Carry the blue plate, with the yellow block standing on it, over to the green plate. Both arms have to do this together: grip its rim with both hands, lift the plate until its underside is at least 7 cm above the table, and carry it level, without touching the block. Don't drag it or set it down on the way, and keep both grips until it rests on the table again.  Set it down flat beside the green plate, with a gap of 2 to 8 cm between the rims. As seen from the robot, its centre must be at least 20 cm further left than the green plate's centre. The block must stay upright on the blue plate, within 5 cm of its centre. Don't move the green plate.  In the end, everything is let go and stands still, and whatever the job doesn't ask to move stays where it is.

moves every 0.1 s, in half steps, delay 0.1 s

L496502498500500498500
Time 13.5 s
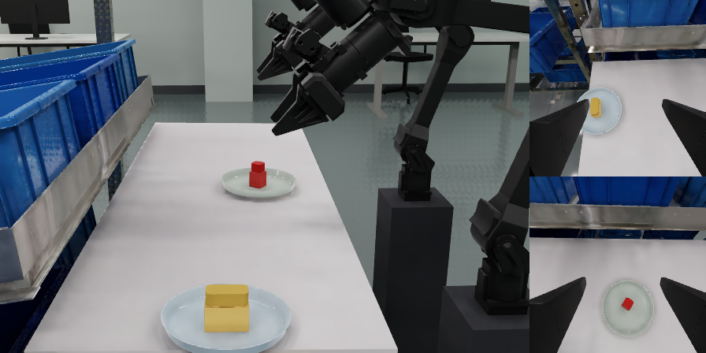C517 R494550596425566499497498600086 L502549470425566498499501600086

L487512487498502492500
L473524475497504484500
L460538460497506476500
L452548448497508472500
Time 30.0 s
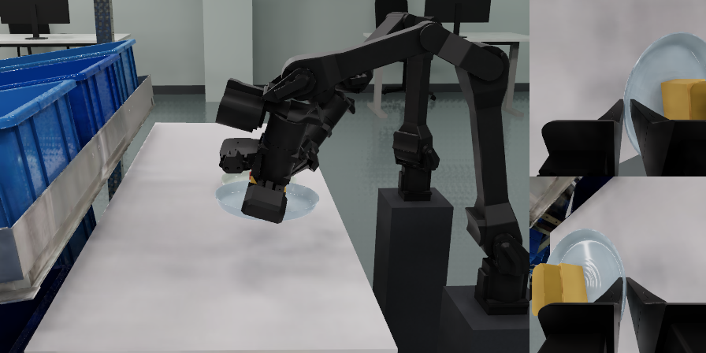C517 R502591531441574468517550585002 L496590489475591533513469594006

R507500528 L507500528
R505500522 L505500522
R505502522 L505500522
R505500524 L507500526
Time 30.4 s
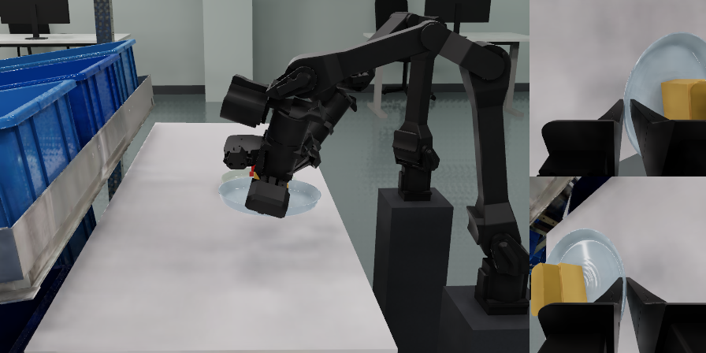C517 R504591537441574469517549585002 L497591494475591533513469594006

R507500528 L509500528502500498495
R507500528 L507500528
R507500528 L507500530
R507502530 L507500530
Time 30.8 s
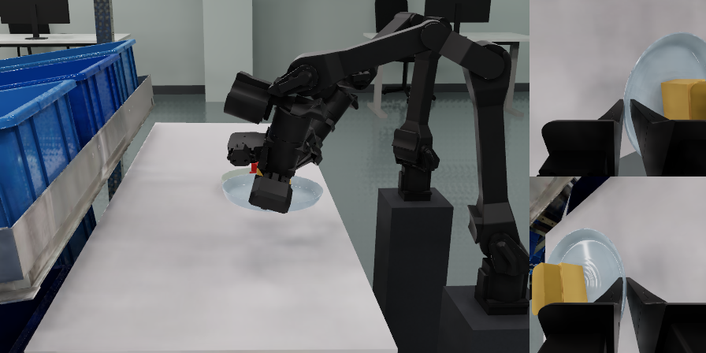C517 R505591542441574469517550585002 L499591500475591534513469594006

R507500528 L507500528
R505500520 L507500522
R505500520 L507500522
R505500526 L507500526
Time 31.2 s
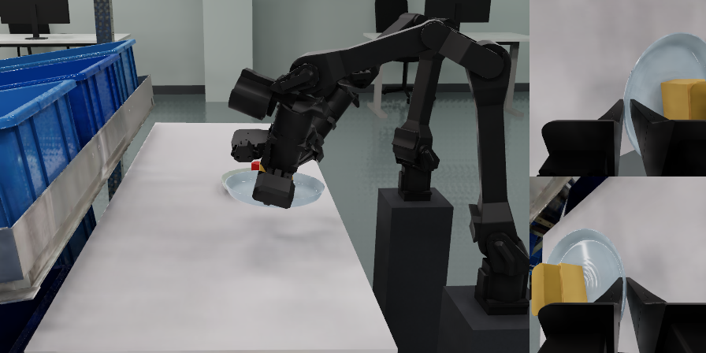C517 R506591548441574469517550585002 L500591505475591534513469594006

R507500530 L507500528
R507500528 L507500530
R507502528 L509500530
R507500528 L509500528
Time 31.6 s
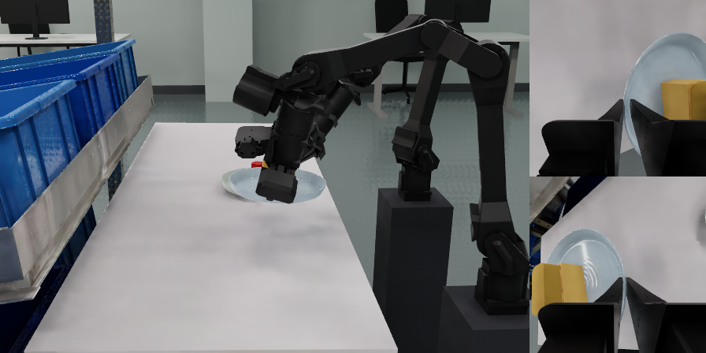C517 R507591553441574469517550585002 L501590511475591534513469594006

R507500528 L507500530
R505500520 L505500522
R505502522 L505502522
R505504524 L507504526
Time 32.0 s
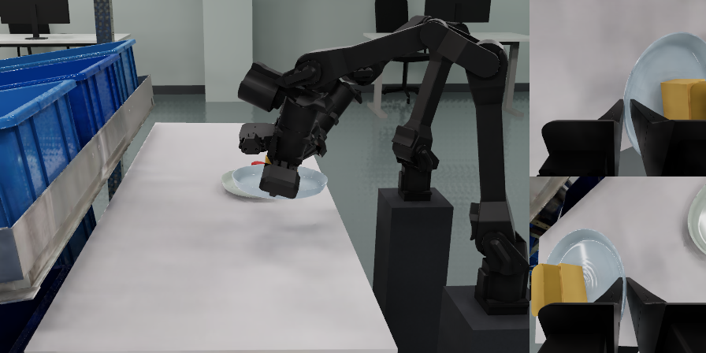C517 R508591558441574469518550585002 L502590516475591533513469594006

R507504528 L509506530
R507510526 L507510526
R505514524502500500498 L505514524
R503514518 L505514520
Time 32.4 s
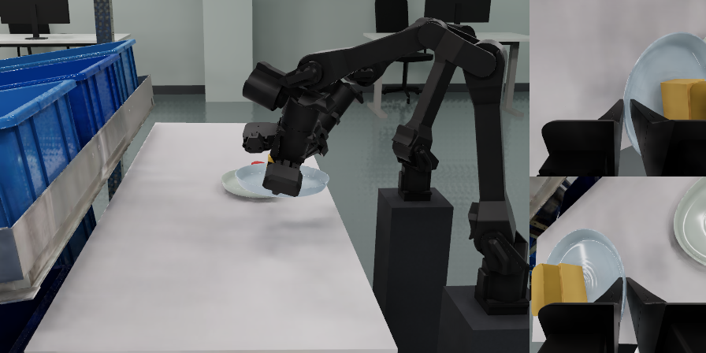C517 R510592564441574469518550585002 L503592521475591533513469594006

R503518516 L503520516
R503524514 L503524512
R503524512 L501524512
R502524506 L502524508
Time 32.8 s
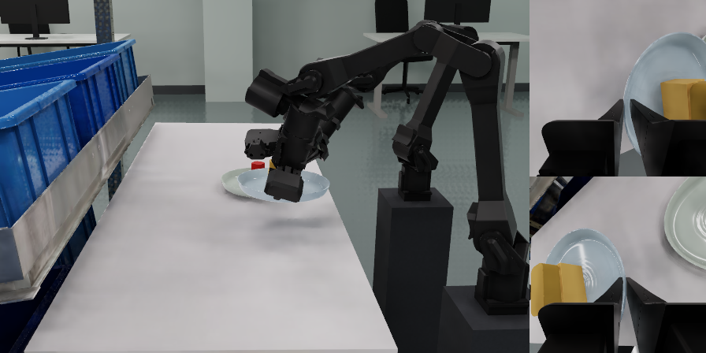C517 R510595567441575469518549585002 L504595524475591534513469594006

R502528504 L502528506
R500530504 L500530504
R502524502 L500524502
R500522500 L500522500
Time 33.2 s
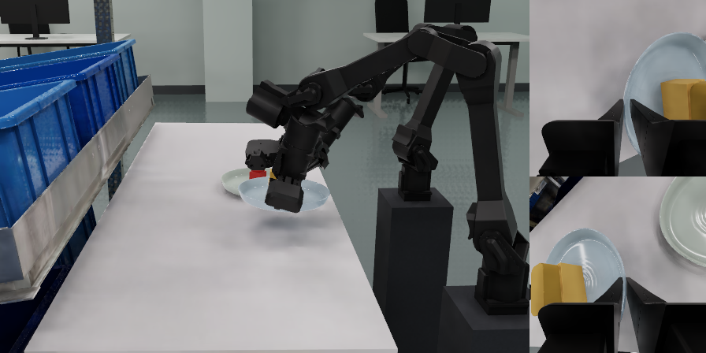C517 R511601568441574469518549585002 L504600526475591533513469594006

R500524500 L500522500
R500524500 L502526500
R500522500 L500524500
R500520498 L500520502
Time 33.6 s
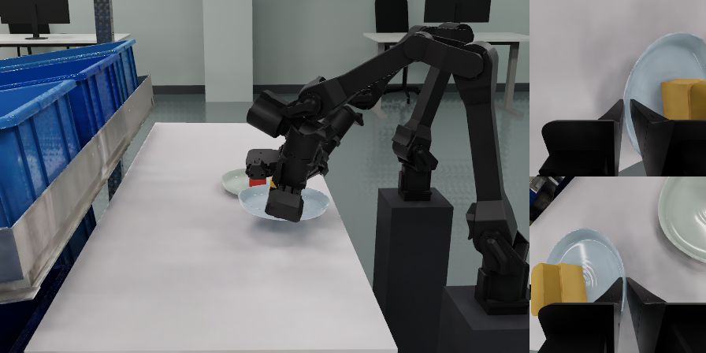C517 R511605568441574469517549585002 L504605526475591533513469594006

R500518498 L500518500
R500516500 L500516500
R502516502 L500516500
R500514500 L500512502
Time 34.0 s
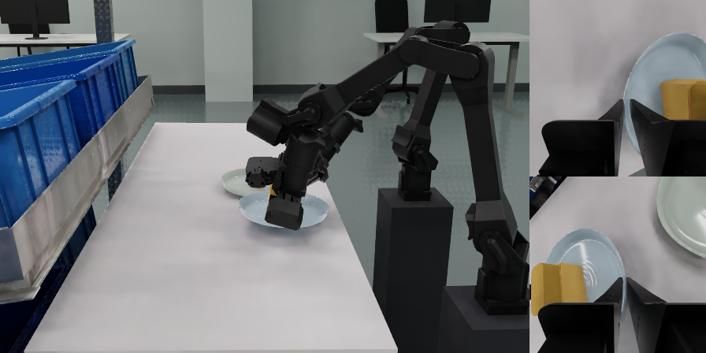C517 R511609568441574469517549585002 L504608526475591533513469594006

R500512500 L500512500
R500512500 L502512500
R500508500 L500508500
R502508498 L500508500
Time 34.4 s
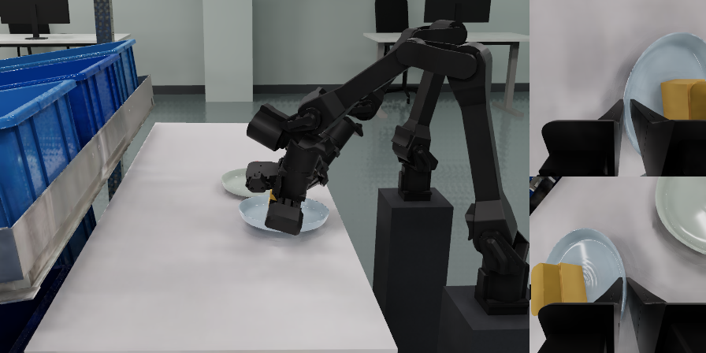C517 R511611568441574469517549585002 L504611526475591533513469594006

R500508498 L500508500
R502510500 L500510500
R502510500 L500510500
R502510500 L502510500
